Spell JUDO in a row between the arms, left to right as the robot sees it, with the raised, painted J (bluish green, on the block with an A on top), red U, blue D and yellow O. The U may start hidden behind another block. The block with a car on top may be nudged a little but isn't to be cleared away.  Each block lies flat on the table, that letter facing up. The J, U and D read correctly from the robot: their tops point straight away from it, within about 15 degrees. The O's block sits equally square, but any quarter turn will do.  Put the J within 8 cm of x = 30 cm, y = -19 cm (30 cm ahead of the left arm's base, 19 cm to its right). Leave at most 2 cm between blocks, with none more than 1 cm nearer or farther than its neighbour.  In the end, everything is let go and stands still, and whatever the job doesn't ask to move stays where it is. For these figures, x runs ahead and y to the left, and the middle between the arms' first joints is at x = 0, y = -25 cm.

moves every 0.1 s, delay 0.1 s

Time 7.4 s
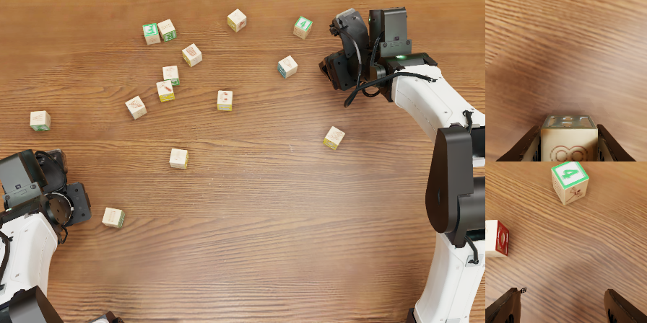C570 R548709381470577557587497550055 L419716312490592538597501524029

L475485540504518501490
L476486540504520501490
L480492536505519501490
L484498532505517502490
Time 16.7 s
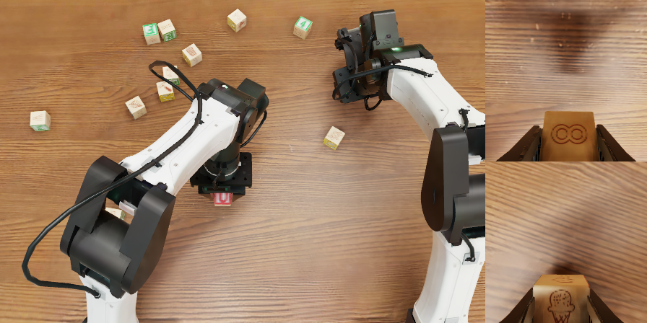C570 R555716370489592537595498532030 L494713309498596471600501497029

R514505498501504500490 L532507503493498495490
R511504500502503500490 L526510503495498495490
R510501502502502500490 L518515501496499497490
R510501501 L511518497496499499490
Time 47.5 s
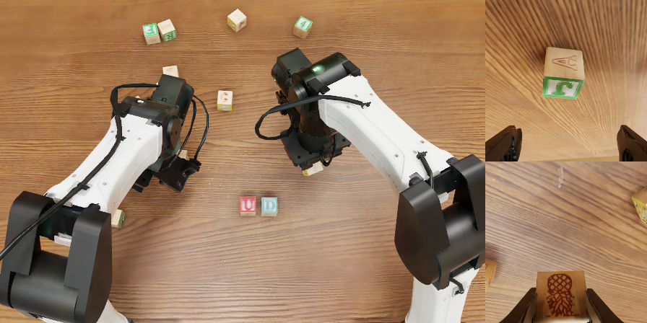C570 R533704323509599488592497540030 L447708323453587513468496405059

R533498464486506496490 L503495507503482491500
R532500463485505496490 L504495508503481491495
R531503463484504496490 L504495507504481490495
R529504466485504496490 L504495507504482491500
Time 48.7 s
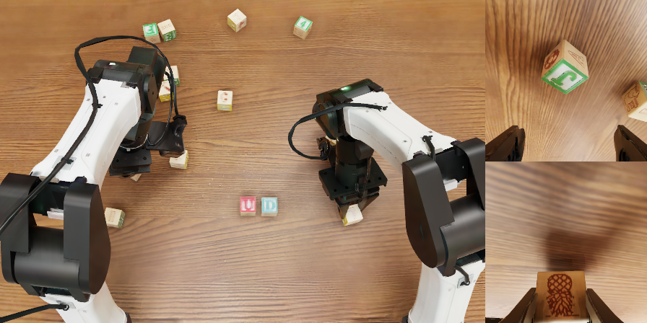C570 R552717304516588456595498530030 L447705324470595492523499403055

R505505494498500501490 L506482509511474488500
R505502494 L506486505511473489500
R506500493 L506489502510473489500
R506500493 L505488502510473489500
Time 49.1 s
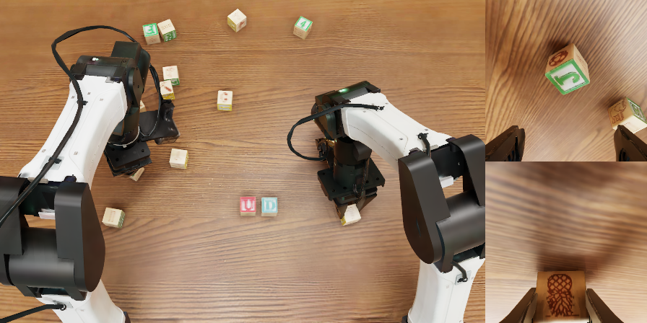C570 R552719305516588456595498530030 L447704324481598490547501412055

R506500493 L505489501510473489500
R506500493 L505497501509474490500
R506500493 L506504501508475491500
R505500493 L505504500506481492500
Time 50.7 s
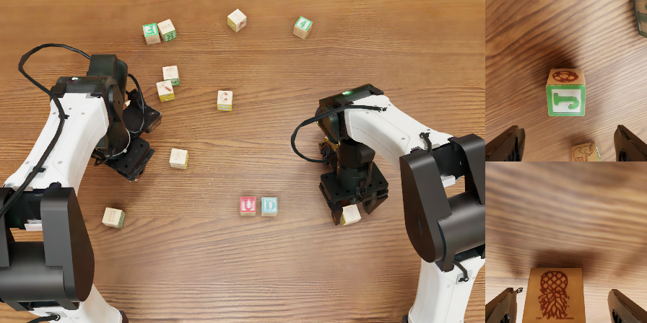C570 R553719303515587453596499529060 L448710324498600496585500448055

R499498501 L502495502503499498500
L501495502503499498500
L501495501
L500497500
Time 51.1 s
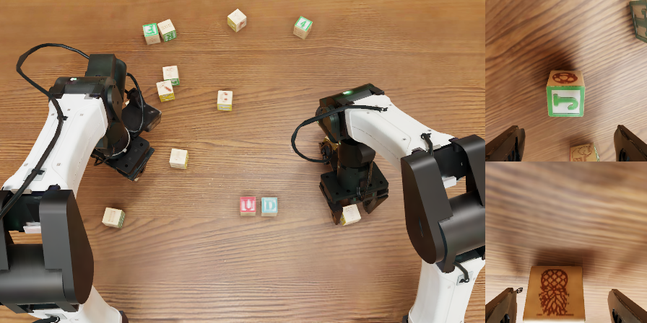C570 R553719303515587454596499529060 L448709325499600498586499448055

hold
hold
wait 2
R497491507504499502500 L500508500498500500500
R495481513507499503500 L499516499496500500500
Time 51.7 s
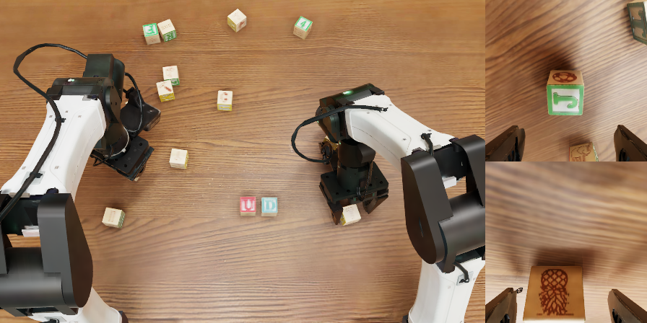C570 R553719303515588454596499529060 L449709325500600499586499449055

R495475512506500502500 L499525499496500500500
R496474510505500502500 L499534498495500500500
R497475507503499501500 L500535497495500500500
R498475504502497501500 L500532497496500500500
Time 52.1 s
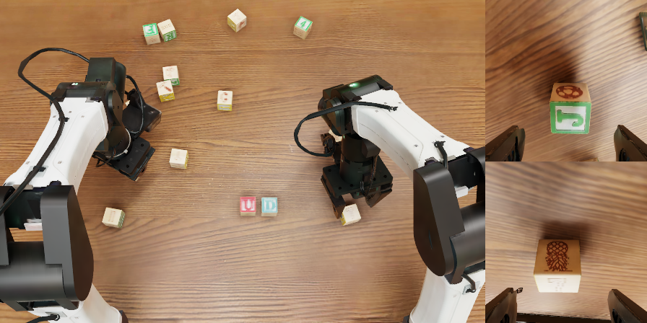C570 R552711304514589457596499530060 L448714326500600500586500449055

R496479505503491501500 L500524498497501500500
R494485505503484501500 L500520497497501500500
R496492500501478500500 L500514497
R497497494498473498500 L500510497497500500500
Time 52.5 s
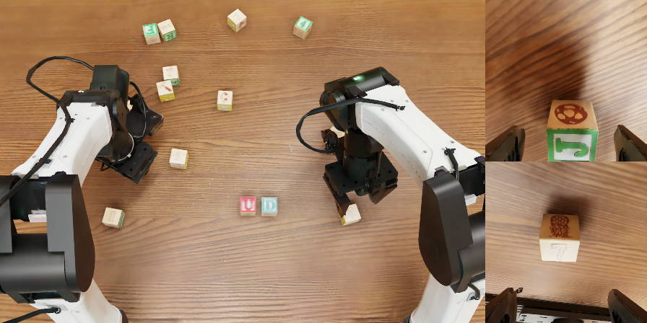C570 R552706304516590458593500536060 L448718327500600501586500449055

R496499496500471498500 L500509497
R496500500502471499500 L500509497497500500500
R496499501502471499494 L500509497497500500500
R497499501502471499494 L500509497497501500500
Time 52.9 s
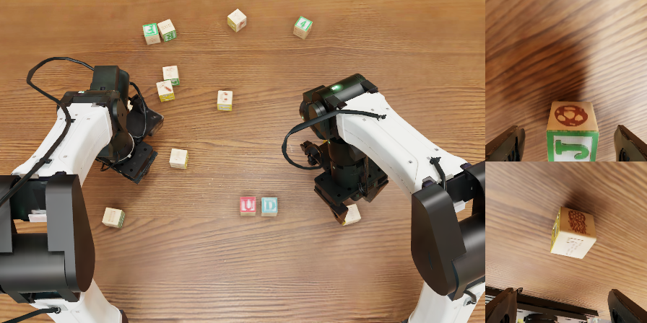C570 R550704303527589464580500559059 L448719327500600501586500449055

R497499500501470498500 L500509497497501500500
R497499500501470498500 L500509497497500500500
R496498500501470498500 L500508497497500500460
R496498500501470498500 L500506497497500500460
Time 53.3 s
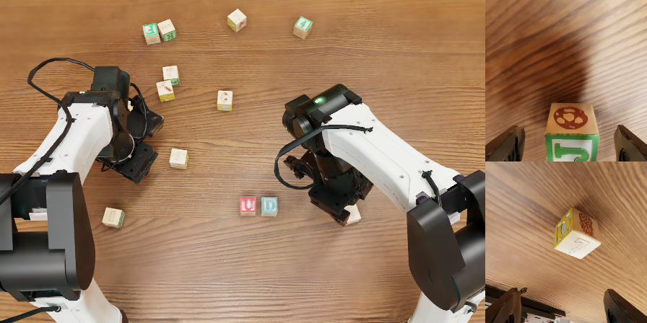C570 R548703302536590474561499579054 L449720327500600500586500449044

R496498501501470498500 L500503499499500500466
R496499501501470498500 L500503499499500500472
R496499500501470498500 L500503499499500500472
R496498500501470497500 L500503499499500500472
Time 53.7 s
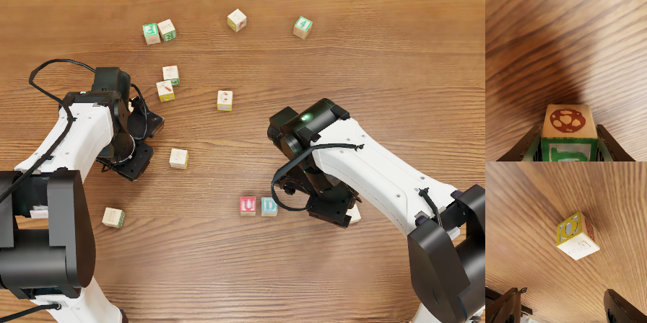C570 R546702302541590486536498593054 L449720327500600500586500449029

R496498500500470497500 L500503499
R496499501500470497500 L500503499
R499505501500470496500 L500503499
R501511501500471496500 L500503499
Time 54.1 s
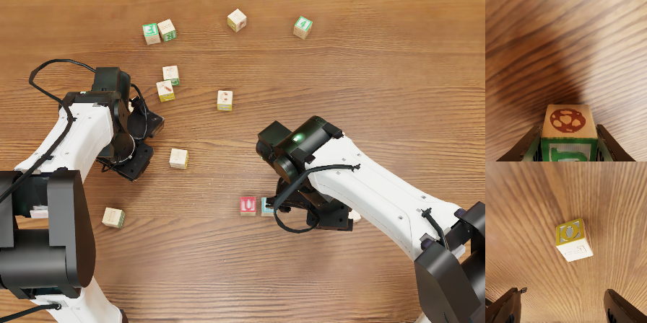C570 R544701301543590500509496600054 L449720327500600500586500449029

R503510501499478495500 L500503499
R504509501498482495500 L500503499
R502509502499484496500 L500503499
R502510500499485496500 L500503499
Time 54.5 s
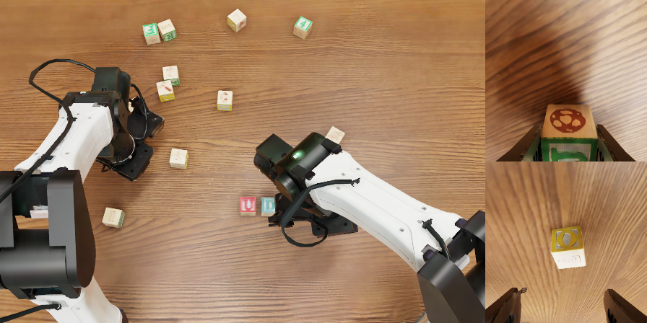C570 R545704301544589508488497599054 L449720327500600500586499449029

R501510499499485496500 L500503499
R501507500499488497500 L500503499
R501507500499490497500 L500503499
R501507500499492497500 L500503499
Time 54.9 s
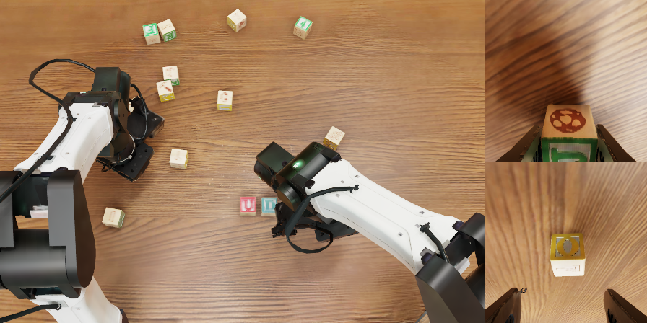C570 R545707301544589512477499597054 L449720327500600500586499449029

R501506500499494497500 L500503499
R500505500500495497500 L500503499
R499504500500496498500 L500503499
R500504499500497498500 L500503499
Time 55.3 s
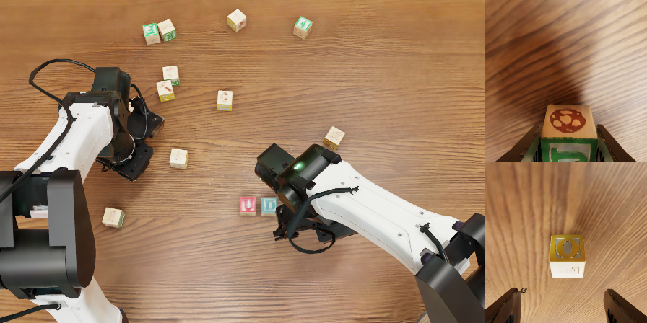C570 R546707301544589512473500596054 L449720327500600500586499449029

R499504499500497498500 L500503499
R499504499500497498500 L500503499
R499503500 L500503499
R500503500 L500503499
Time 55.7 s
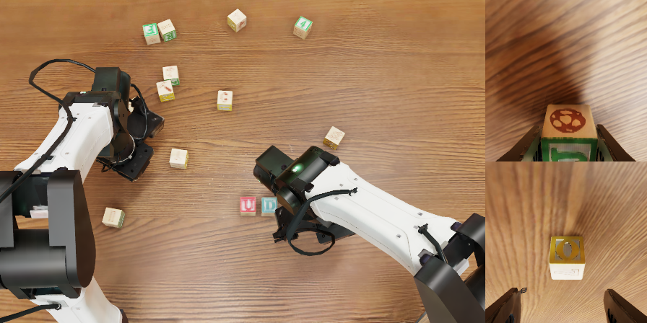C570 R545708301545588514471500596054 L449720327500600500586499449029

R501502500 L500503499
R501502499 L500503499
R500502499 L500503499
R500502499 L500503499
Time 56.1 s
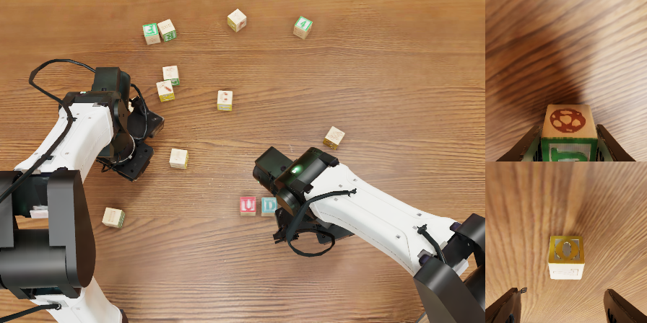C570 R545708301545588514470500596054 L449720327500600500586499449029

R500502500 L500503499
L500503499
L500503499
L500503499
L500503499
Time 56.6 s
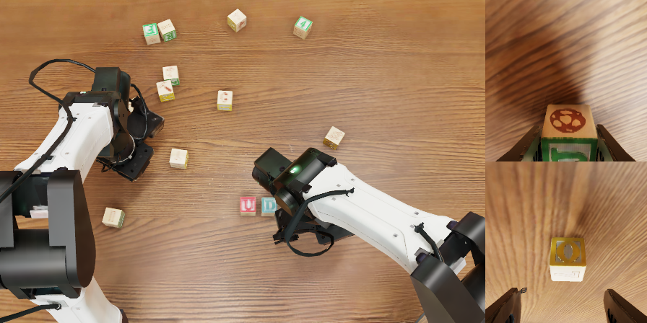C570 R545708301546588514470501595054 L449720327500600500586499449029

L500503499
R502506500499501499500 L500503499
R504513500498501497500 L500503499
R508520501498501497500 L500503499
R513523502 L500503499
R514520503499501499500 L500503499
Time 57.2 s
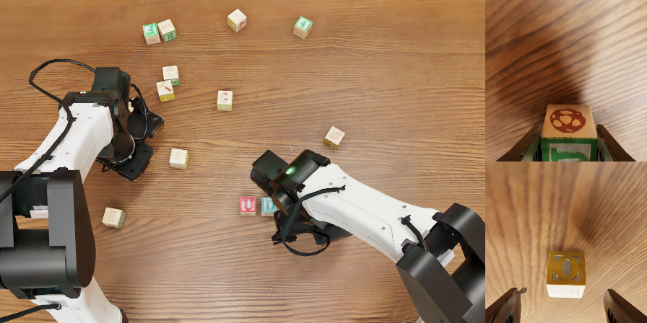C570 R545713301547588513470502595054 L449720327500600500586499449029

R516517504500501500500 L500503499
R513512504 L500502499
R511509502 L500502499
R508504502500501500500 L500503499
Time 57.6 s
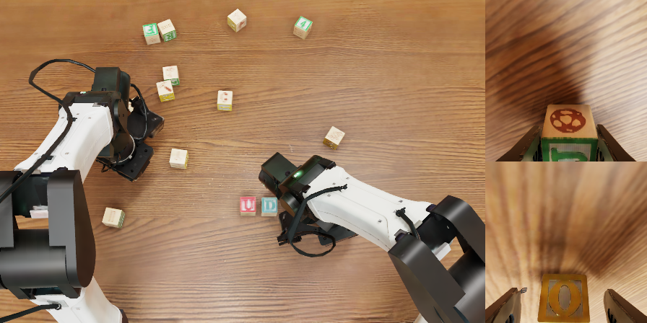C570 R548719302546588514470501595054 L449720327500600500586499449029

R507501502 L500503499
R506499502 L500503499
R505498502 L500503499
R504498502 L500502499
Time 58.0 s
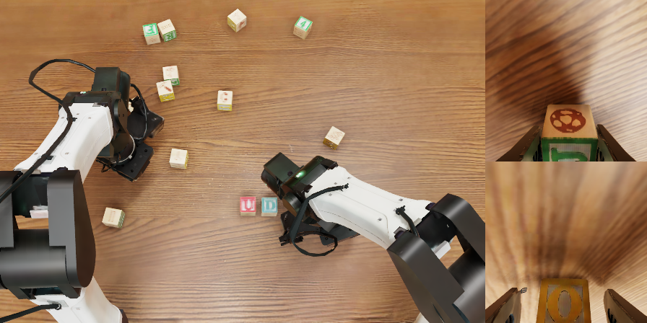C570 R549720302546588514470501595054 L449720327500600500586499449029

R504498502 L500503499
R504498502 L500503499
R504498502 L500503499
R503498502501501501460 L500503499
R502498501501501501460 L500502499
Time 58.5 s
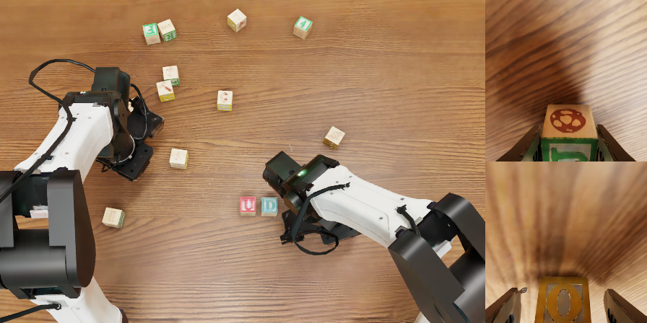C570 R550720303546588513471501596044 L449720327501600500586499449029

R501498500501500501467 L500503499
R500499500501500501472 L500502499
R495488506504500503472 L500502499
R489477512507500506472 L500502499
